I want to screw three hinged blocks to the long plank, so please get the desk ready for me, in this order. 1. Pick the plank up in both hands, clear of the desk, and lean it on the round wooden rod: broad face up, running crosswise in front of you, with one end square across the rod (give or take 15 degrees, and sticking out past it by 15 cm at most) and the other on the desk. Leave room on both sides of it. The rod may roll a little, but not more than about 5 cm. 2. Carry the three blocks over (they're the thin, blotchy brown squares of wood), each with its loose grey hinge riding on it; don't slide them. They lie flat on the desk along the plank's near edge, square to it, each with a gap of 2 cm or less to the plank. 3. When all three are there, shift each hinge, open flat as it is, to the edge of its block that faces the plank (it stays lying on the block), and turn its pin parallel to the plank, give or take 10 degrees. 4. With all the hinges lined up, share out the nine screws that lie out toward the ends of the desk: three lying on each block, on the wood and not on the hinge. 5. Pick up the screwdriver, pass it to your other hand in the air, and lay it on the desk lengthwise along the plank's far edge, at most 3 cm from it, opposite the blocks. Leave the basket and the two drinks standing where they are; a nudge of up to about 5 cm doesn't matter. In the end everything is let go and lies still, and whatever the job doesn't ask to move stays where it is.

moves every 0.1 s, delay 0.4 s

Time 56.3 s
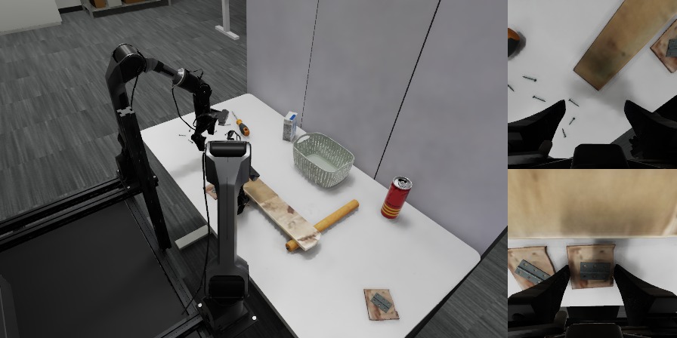C541 R482707438499600501558501418072 L455691505502600499476499403099

R505484498
R505473499
R505465499
R505463500
R505476499
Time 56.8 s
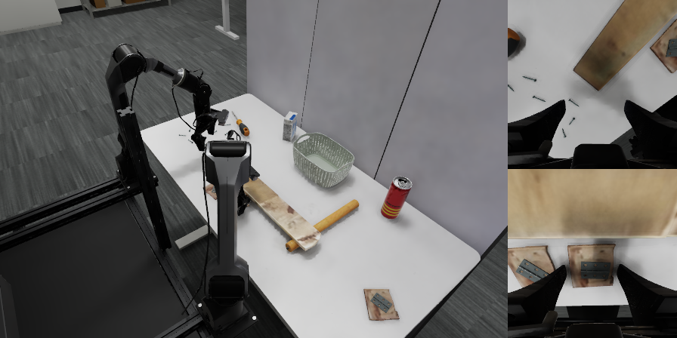C541 R483706438499600501558501418084 L455691505502600499476499403099

R504489498
R504498498
R504500499
R504500500
R504501500
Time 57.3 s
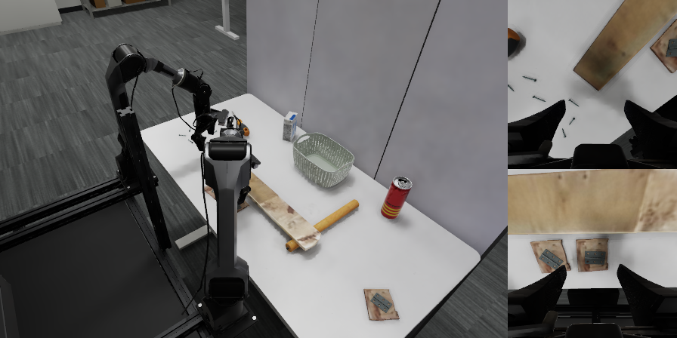C541 R483694438499600502558502418084 L455691505502600499476499403099

R503501500
R503501500
R502501500
hold
hold
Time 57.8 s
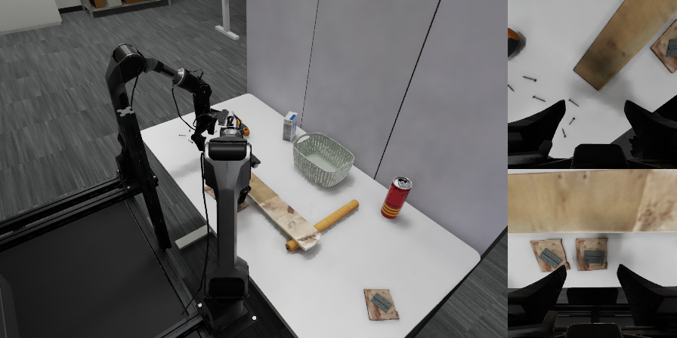C541 R483693438499600501559501419084 L455691505502600499476499403099

hold
R506501494500499500506
R512501489500497500506
R522501480500494500500
R529501475500491500500
R528501477501491500500
R528501477501491500500
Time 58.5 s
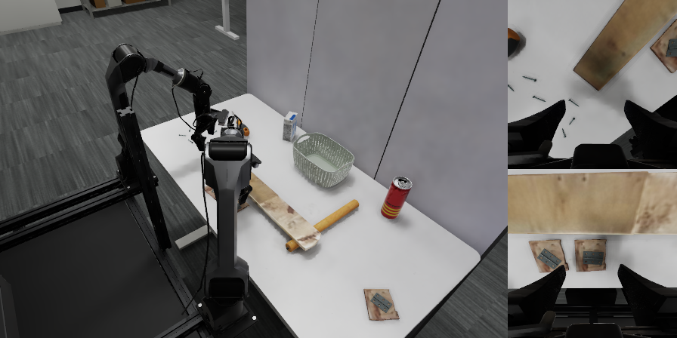C541 R484694437500600501560501420088 L455691505502600499476499403099

R529501476502491500500
R527501477502491500500
R528502477502491500500
R529502475501490500500
R528501477501491500500
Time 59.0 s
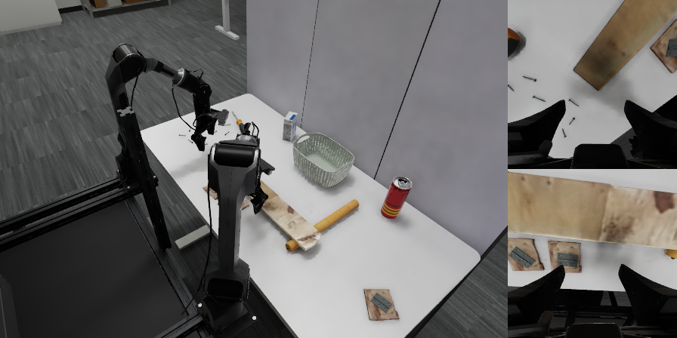C541 R496694427499600499568500427089 L455691505502600499476499403099

R528501476502491499500
R529501475502490499500
R528502477502491499500
R529502477501490500500
R530501475501490500500
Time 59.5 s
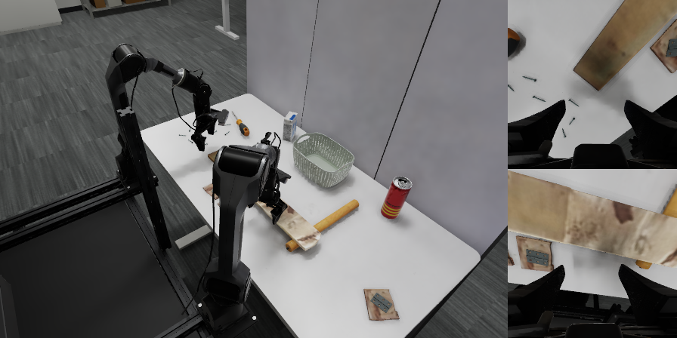C541 R508694416499600499577500436089 L455691506502600499476499403099

R528501477501491499500
R528501476501491499500
R529501475502490499500
R528501476502490499500
R528501476501490499500
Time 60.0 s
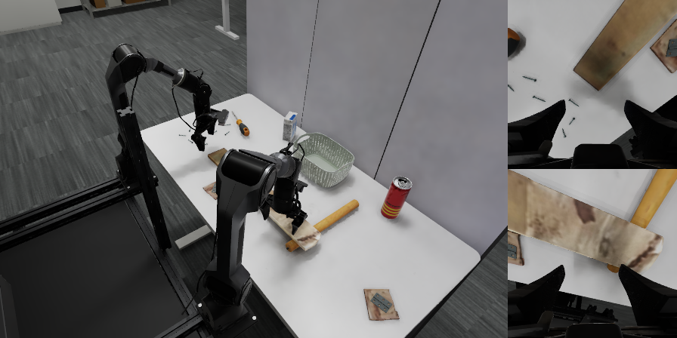C541 R521694405499600499584501446089 L455691506502600499476499403099

R530501476501490499500
R528501477501491499500
R529501477501491499500 L501500494500499500460
R532501477501490499500 L503500488500499500460
R530501479501491499500 L503500486500499500472
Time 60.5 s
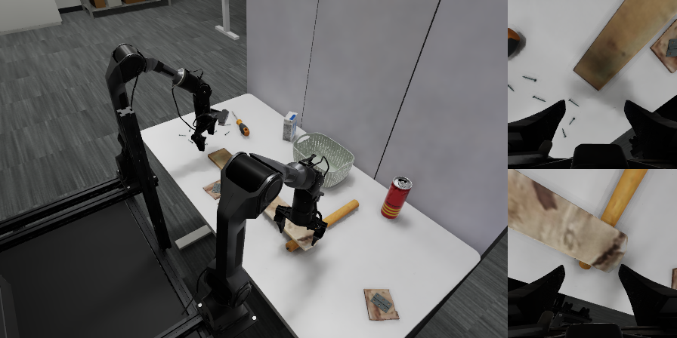C541 R533694395499600500590501457089 L455691506502600499476499403099

R530502477501490500500 L506500476500498500491
R531502476501490500500 L509499467
R529502478501491500500 L510498466500497499500
R529502477500491500500 L511497464500497499500
R529502476500491501500 L512497462500496499500
